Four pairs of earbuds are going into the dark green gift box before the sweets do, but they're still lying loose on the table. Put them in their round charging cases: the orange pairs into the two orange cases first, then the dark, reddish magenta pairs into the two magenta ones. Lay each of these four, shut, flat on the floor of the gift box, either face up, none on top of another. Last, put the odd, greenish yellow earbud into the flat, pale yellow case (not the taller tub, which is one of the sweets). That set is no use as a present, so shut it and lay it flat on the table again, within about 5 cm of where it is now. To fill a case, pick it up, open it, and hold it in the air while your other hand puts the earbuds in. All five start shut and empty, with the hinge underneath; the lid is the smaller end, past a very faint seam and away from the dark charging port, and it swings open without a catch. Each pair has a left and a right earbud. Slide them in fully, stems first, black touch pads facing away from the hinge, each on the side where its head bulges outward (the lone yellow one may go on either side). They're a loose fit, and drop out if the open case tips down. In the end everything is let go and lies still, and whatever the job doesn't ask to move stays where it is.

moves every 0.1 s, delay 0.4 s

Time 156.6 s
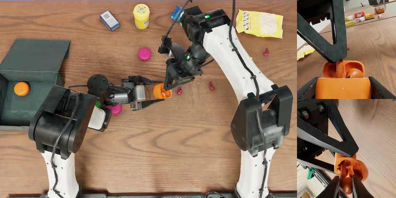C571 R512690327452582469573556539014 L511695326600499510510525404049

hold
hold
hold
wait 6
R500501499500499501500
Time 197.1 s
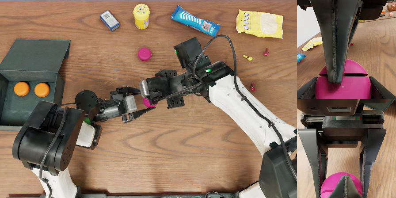C571 R498687319427569498478480595000 L503693319597501524523521405049

R514521503500501492500
R511519502501501491500
R509515501500501492500
R509513501499501493500
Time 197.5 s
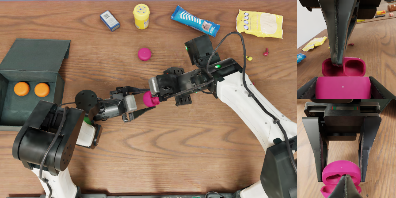C571 R502688320425567497478480595000 L503693320597501524524522405049

R508493506503500495500
R507474511508500497500
R509466511509500497500
R510460509509500499500
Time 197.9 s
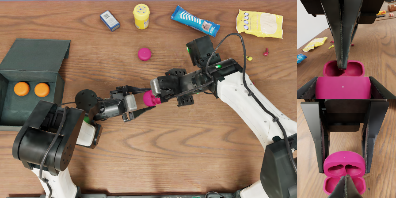C571 R504690320428569498478480595000 L503693320597501524524522405049

R509480501503500499500
R507502497499499498500
R504509497498499498500
R504508497498499499500
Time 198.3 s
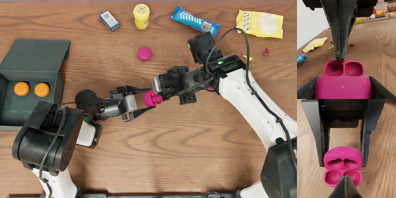C571 R506688321431572498478481596000 L503693320597501524523522405049

R503506497
R503505498
R502504498
R502503498
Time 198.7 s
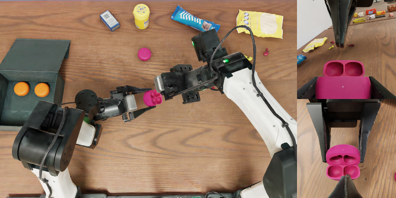C571 R508685321432573500478480595000 L503693320597501524523522405049

R502503499
R502503499
R502503499
R502503499
R502503499
R502503499
R502503499
R501502499
R500502499
R500502499
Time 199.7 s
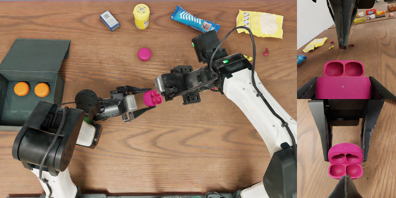C571 R508685320432573499478480595000 L503693320597501524523522405049

R499502499
R500502499
R500502499
R500502499
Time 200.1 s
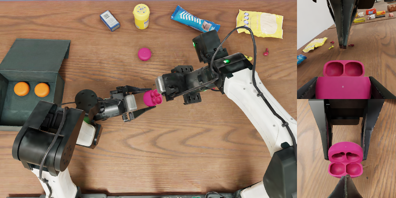C571 R509685320432573499477480595000 L503693320597501524523522405049

R499502499
R499502499
R499502499
hold
R500502499
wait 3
R507494501499506501500
R514487502500511502500
R519491505499523504530
R520493509500532505530
R519501509496538506517
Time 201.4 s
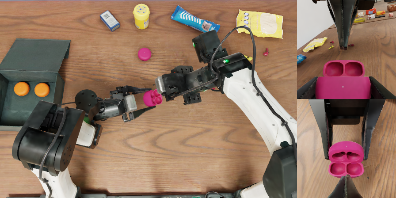C571 R509686320432574499477481595000 L503693320597501524523522405049

R519509510492542506500
R517514511491544506500
R517515512491546507500
R516516513492546508500
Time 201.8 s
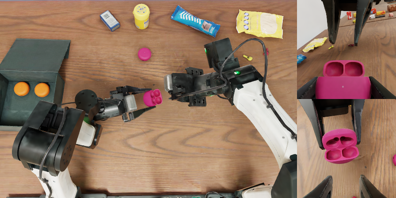C571 R514687322431571514498479598029 L503693320597501524523522405049

R515516513493546509500
R515521514493547508500
R516524514494548508500
R516524516496549508500
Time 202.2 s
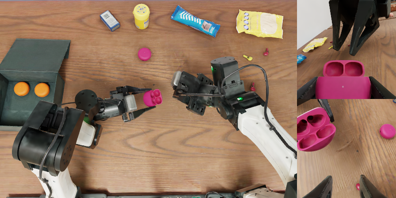C571 R519694326437568538538485591029 L503693320597501524523522405049

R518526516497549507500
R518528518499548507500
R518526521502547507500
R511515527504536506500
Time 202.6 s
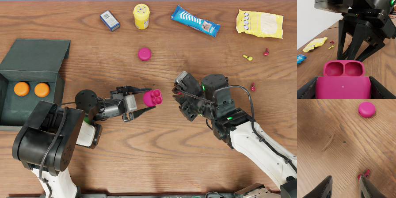C571 R521702328451566557572494569029 L503693320597501524523522405049

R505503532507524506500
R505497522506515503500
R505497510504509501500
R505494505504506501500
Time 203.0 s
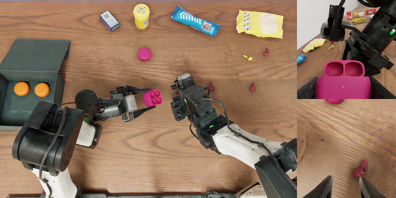C571 R523714333474567570594499535029 L503693320597501524523522405049

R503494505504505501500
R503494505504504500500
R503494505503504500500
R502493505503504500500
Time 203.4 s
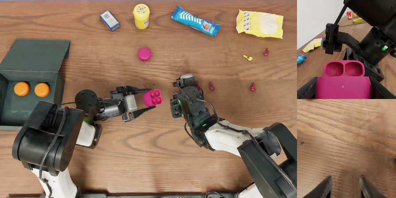C571 R525718336483567573597500523029 L503693320597501524523522405049

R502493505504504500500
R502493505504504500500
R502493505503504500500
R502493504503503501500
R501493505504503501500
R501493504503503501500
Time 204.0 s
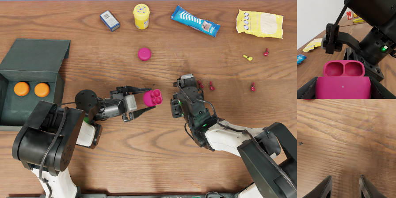C571 R525718336483566573598500522029 L503693320597501524523522405049

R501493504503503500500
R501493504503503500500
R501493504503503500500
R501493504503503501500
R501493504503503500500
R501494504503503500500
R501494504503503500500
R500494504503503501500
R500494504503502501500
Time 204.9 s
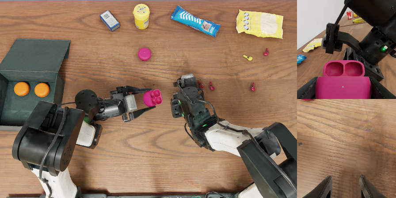C571 R525718336483566573598500522029 L503693320597501524523522405049

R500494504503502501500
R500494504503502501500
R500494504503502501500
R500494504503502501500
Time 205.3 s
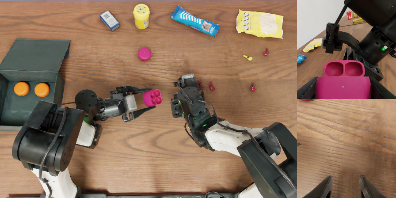C571 R525718336484566574598500521029 L503693320597501524523522405049

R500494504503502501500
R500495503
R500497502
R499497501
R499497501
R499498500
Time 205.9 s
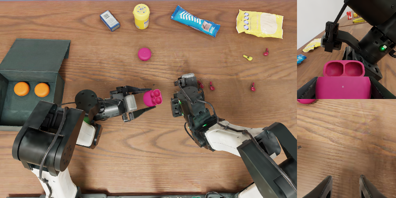C571 R525718337484565575598501520029 L503693320597501524523522405049

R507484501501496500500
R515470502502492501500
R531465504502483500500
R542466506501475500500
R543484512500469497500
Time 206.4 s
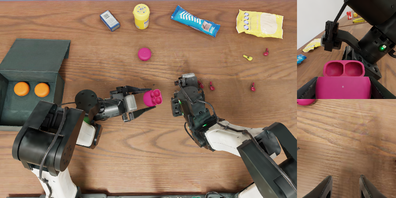C571 R526717337485565575598500519029 L503693320597501524523522405049

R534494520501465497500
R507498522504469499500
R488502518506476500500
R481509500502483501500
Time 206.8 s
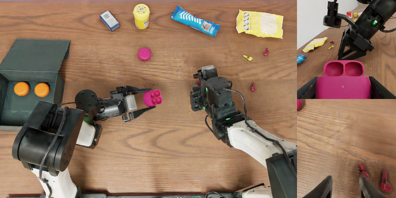C571 R539710339482566573597501523029 L503693320597501524523522405049

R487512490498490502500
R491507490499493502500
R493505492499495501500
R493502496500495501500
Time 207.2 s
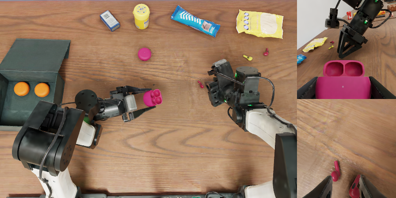C571 R550714343469569566590500543029 L503693320597501524523522405049

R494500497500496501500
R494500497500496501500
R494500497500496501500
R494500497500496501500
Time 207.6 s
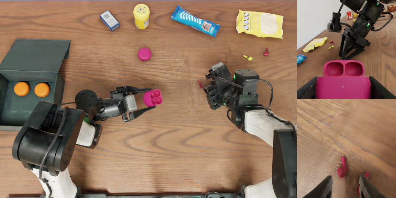C571 R548716341465569563588501548029 L503693320597501524523522405049

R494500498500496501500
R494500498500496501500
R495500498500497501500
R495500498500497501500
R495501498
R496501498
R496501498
